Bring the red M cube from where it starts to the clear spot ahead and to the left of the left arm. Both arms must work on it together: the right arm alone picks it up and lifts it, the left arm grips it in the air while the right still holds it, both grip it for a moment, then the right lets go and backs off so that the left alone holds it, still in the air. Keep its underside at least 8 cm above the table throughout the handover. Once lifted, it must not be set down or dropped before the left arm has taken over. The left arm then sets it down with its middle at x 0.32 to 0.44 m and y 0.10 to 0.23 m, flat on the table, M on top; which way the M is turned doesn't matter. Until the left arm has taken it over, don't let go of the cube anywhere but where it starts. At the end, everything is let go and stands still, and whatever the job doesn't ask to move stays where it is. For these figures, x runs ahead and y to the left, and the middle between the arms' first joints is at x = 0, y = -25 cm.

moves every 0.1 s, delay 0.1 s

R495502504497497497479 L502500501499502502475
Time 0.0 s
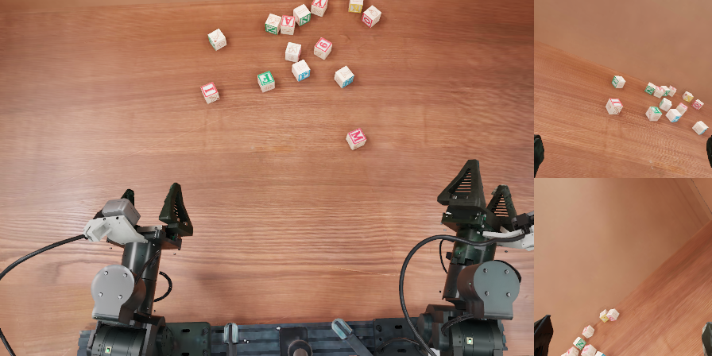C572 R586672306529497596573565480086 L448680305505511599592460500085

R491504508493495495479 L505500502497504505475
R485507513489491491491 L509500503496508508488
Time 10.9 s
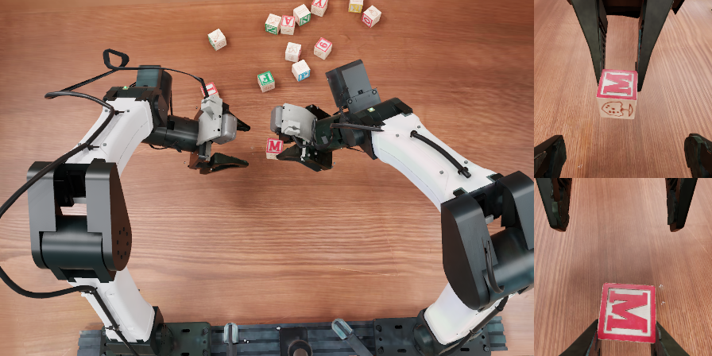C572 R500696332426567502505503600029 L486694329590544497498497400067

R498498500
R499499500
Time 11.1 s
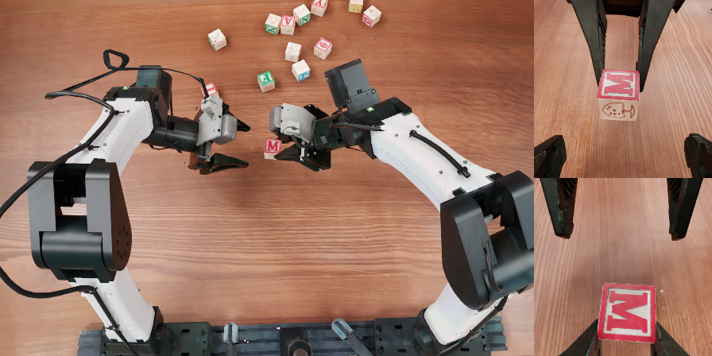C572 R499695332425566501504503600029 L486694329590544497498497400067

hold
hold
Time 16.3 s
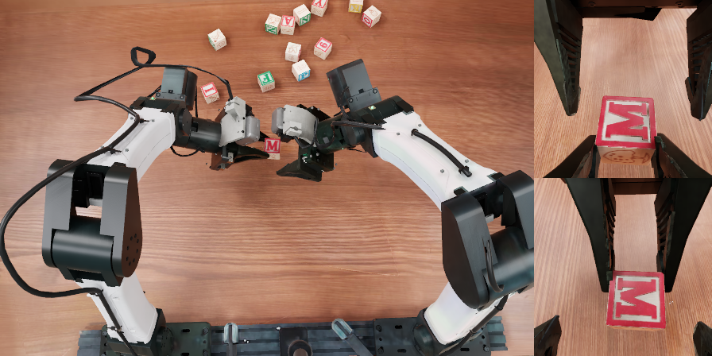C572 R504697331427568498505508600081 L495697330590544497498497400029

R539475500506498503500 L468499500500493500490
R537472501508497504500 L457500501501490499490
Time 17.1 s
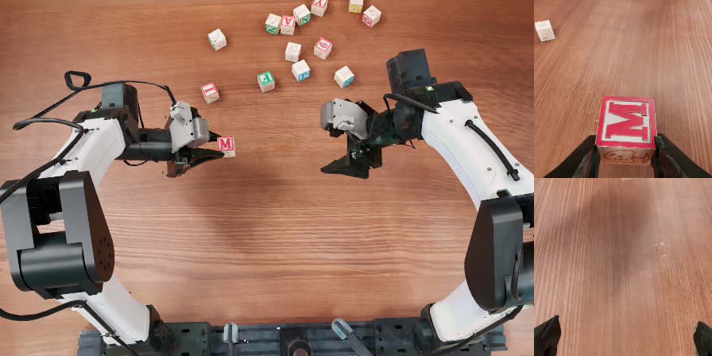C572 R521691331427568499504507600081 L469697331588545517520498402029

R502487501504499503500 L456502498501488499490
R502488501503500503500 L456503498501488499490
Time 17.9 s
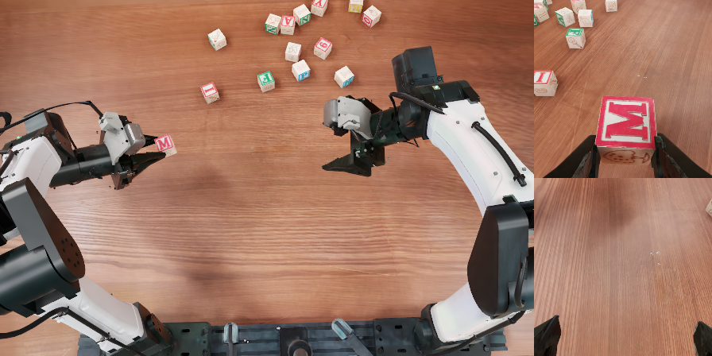C572 R521687331424566500503503600081 L439698330579544543548500412029

L457517498498487498490
L456519498497486498490
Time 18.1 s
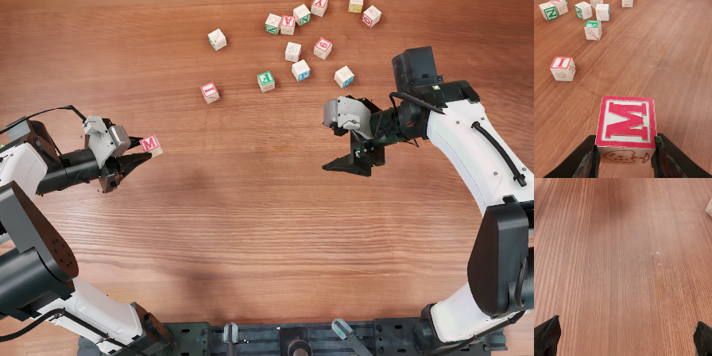C572 R521687331424566500503503600081 L434699330576544547553500415029

L456521499498486498490
L456521499498486498490
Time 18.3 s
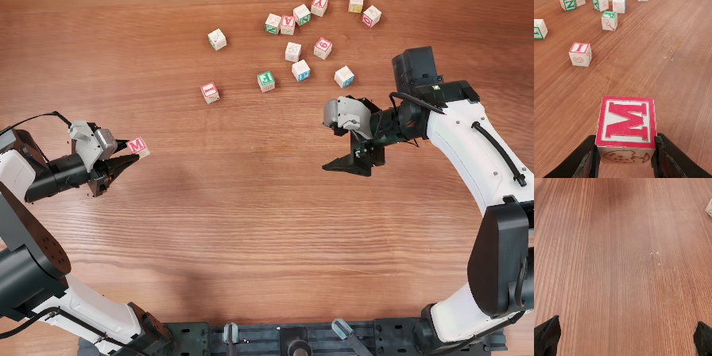C572 R521687331424566500503503600081 L425702330571544555560502420029

L458524499497486497490
L458525499496486496490
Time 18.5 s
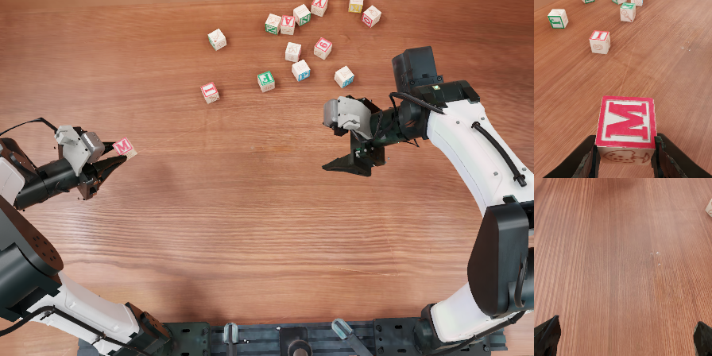C572 R521687331424566500503503600081 L420704330568544558564503423029

L460528498496486495490
L460530499496486495490
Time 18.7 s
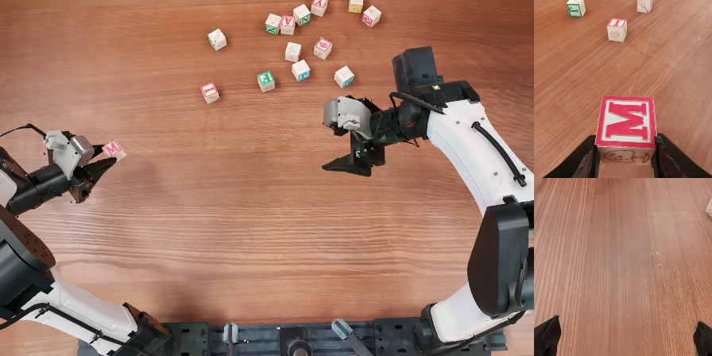C572 R521687331424566500503503600081 L414707330564544563569503428029

L472522499496490496490
L477522498496491495490
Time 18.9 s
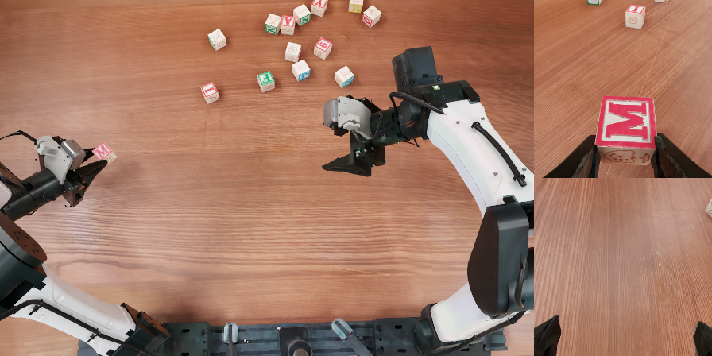C572 R521687331424566500503503600081 L409711329561544566573501432029

L478523499497492496490
L480523498497492496490
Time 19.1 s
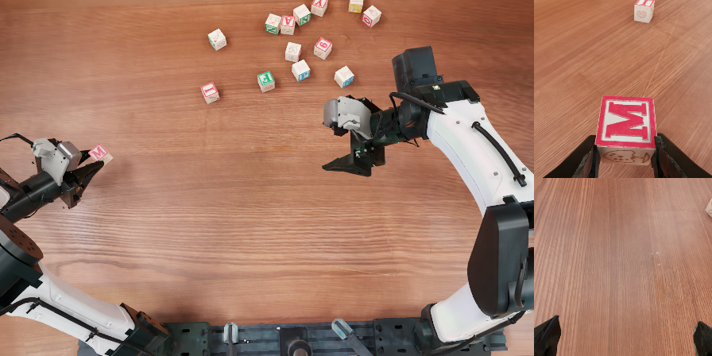C572 R521687331424566500503503600081 L407713330559544568575502434029

L483523497497493496490
L486521497497494496490
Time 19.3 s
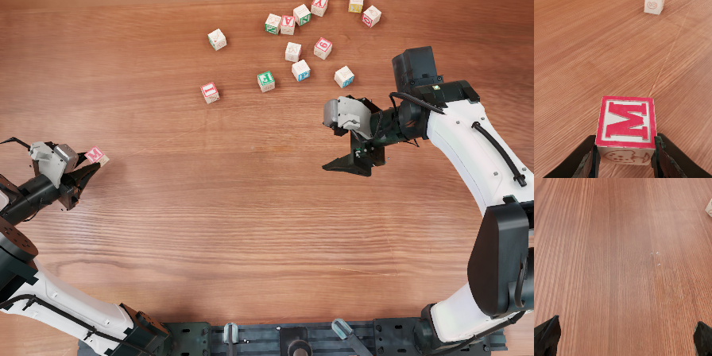C572 R521687331424566500503503600081 L404715330556544570577503436029

L489523496496495495490
L491522495496495495490
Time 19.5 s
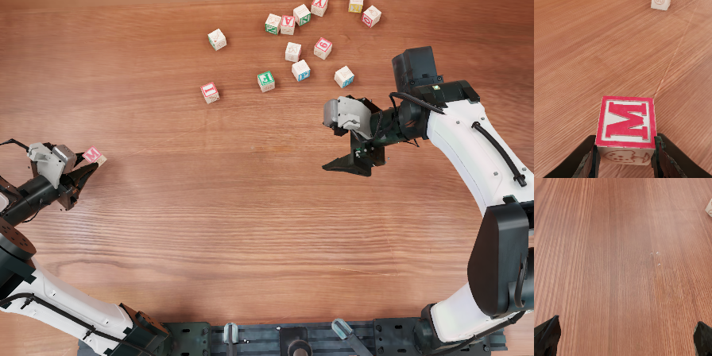C572 R521687331424566500503503600081 L403717330556544570578502437029

L492520496497496496490
L493519495497496496490
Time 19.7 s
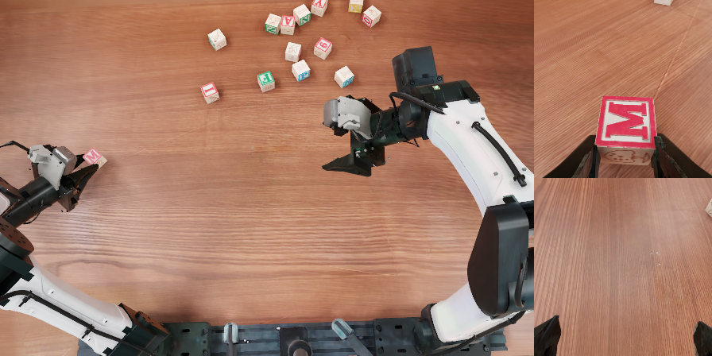C572 R521687331424566500503503600081 L402719331555544571578502438029

L494518495497497495490
L495518494497497495490
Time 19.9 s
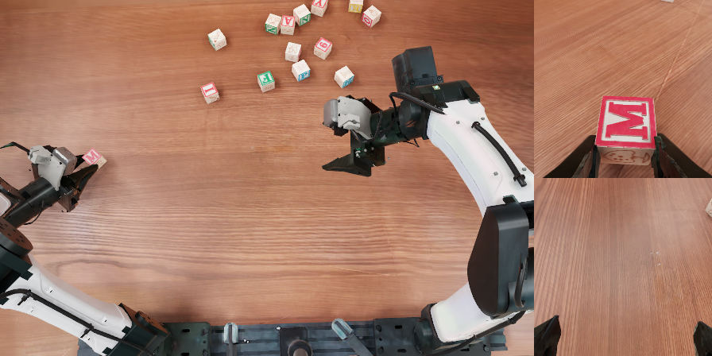C572 R521687331424566500503503600081 L402721330555544571579501438029

L494518495497497496490
L494515496498497497490
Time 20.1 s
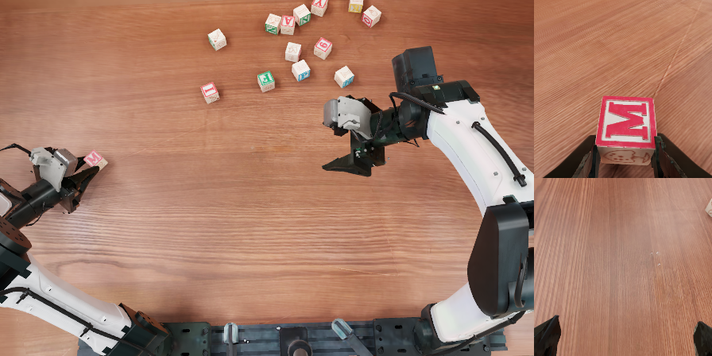C572 R521687331424566500503503600081 L402722330555544571579501438029

L494513496498497497490
L495512495498497496490
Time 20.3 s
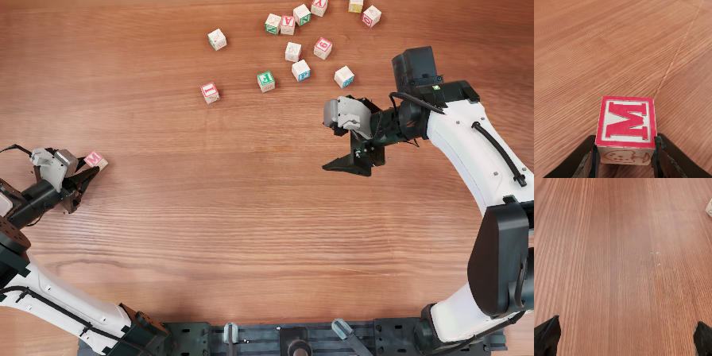C572 R521687331424566500503503600081 L402722330555544571579502438029

L495511495497497496490
L496511495497497496490
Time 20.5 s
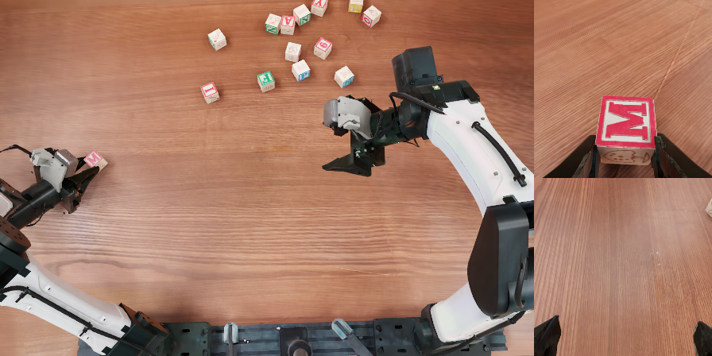C572 R521687331424566500503503600081 L402722330555544571579501439029

L496510495497497496490
L496508496498498497490
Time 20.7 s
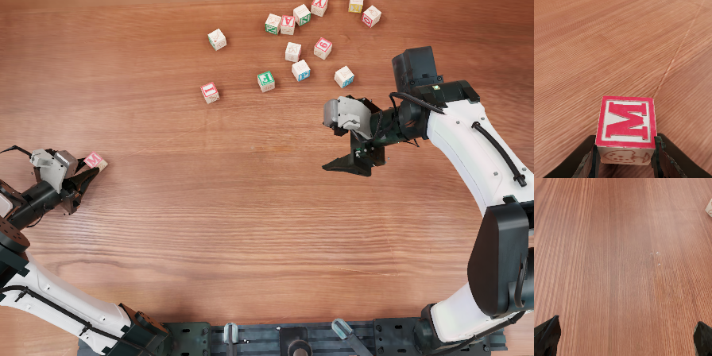C572 R521687331424566500503503600081 L401724329555544571580499439029

L498505498
hold
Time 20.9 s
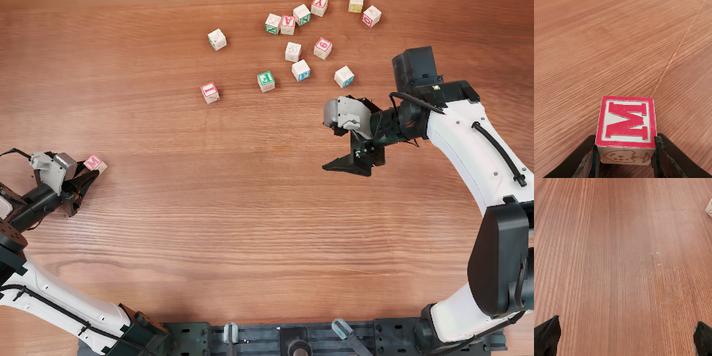C572 R521687331424566500503503600081 L401725329555544571580498440029

hold
hold
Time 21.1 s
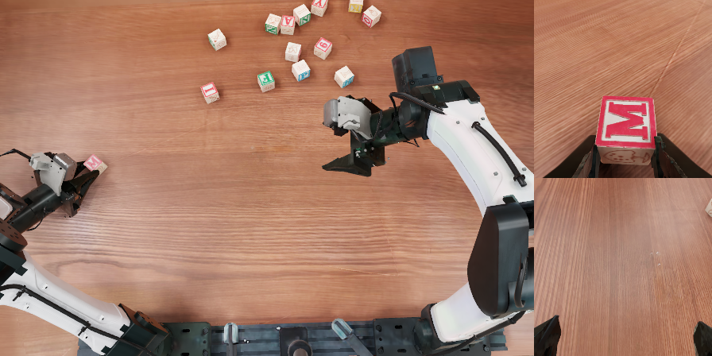C572 R521687331424566500503503600081 L401725329555544571580498440029

L499501500500500500532
L499501500500500500532
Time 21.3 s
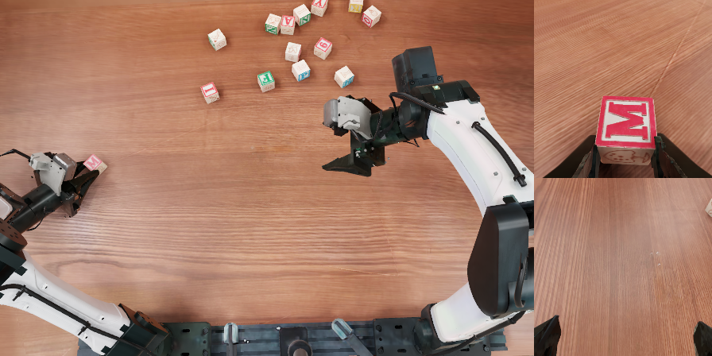C572 R521687331424566500503503600081 L401725329555543571580497440047

L499501500500500500525
hold
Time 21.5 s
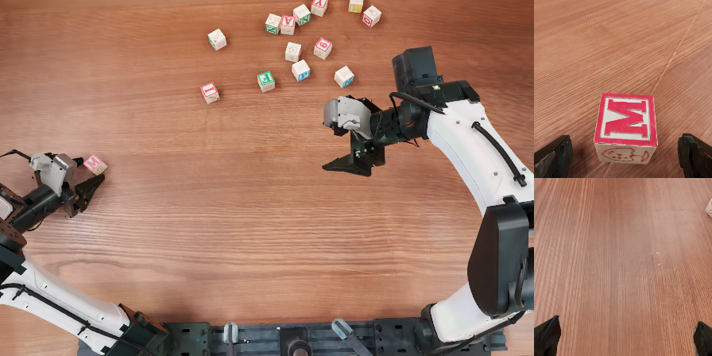C572 R521687331424566500503503600081 L401725329555543571580497440060

L499498501
hold
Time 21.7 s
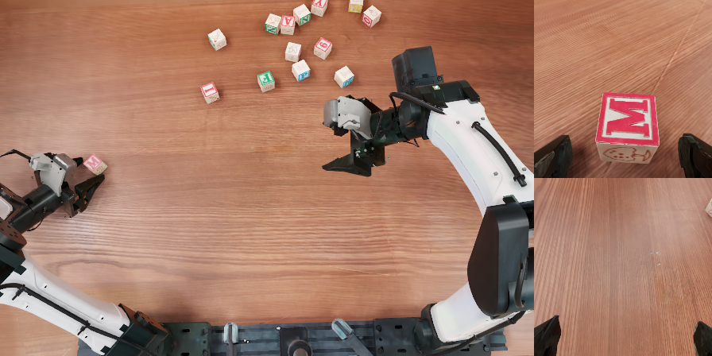C572 R521687331424566500503503600081 L401725329555543571580497440060

L497489496500500501522
L493480492500500501522
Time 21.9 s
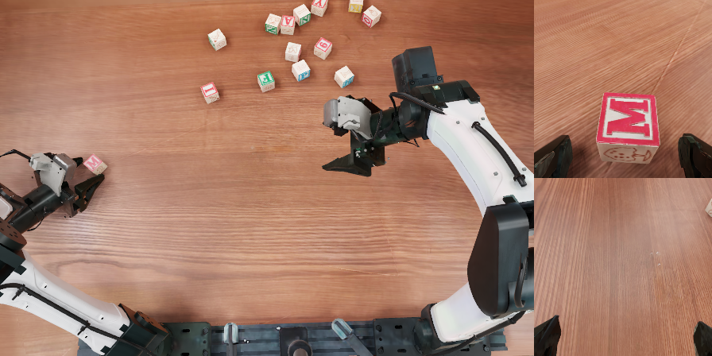C572 R521687331424566500503503600081 L401725329555544571580495440071

L487467488502500503510
L482454488505501506500
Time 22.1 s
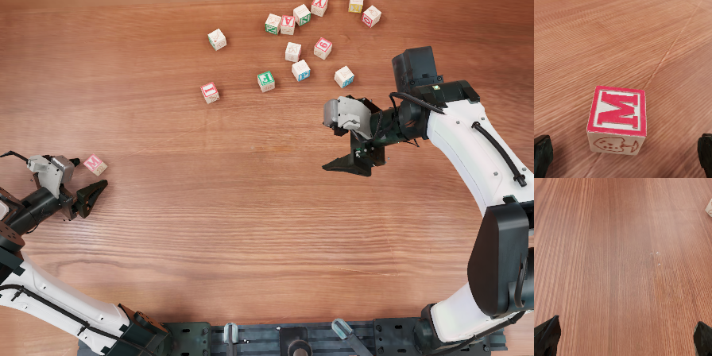C572 R521687331424566500503503600081 L401723325557544570580488442081

L481451491507501509500
L483456493508502510500
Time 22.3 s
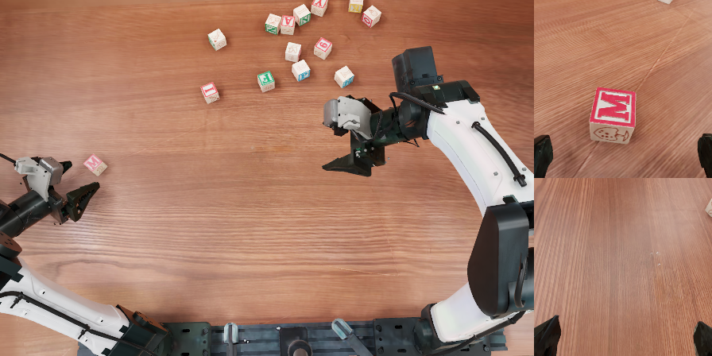C572 R521687331424566500503503600081 L397715323556543570581489442081

L490471496506502509500
L494483499505502508500
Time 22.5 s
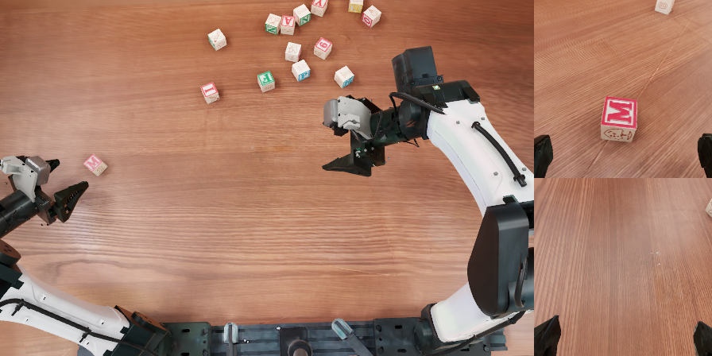C572 R521687331424566500503503600081 L395712322555543571581491442081

L498489501504502506500
L499489501503502505500
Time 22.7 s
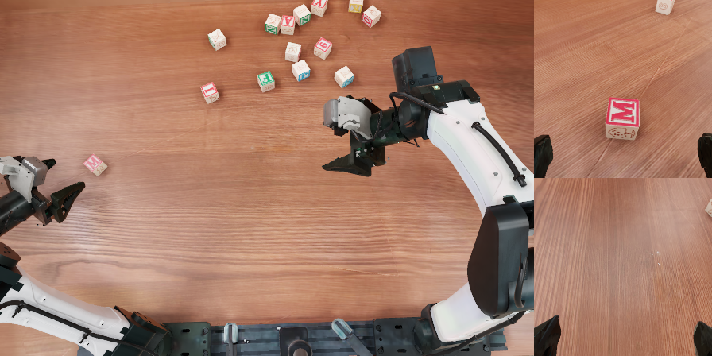C572 R521687331425566500503503600081 L395712322555544571581493441081

L499489501503501504500
L499489501503501504500
